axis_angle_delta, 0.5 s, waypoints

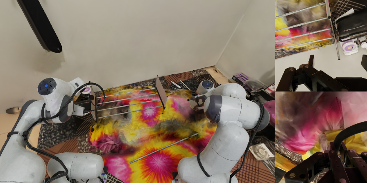R 633 -479 100, 36 -22 -91, 39 92 -7, 14. L 353 364 391, 48 1 -88, 0 100 1, 88. Camera -117 6 1064, 63 4 -77, 7 -100 0

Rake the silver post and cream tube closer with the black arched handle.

right position: -5.7 -3.0 -0.6; rotation: 0.27 -0.07 0.96 4.9; gripper: 0.0
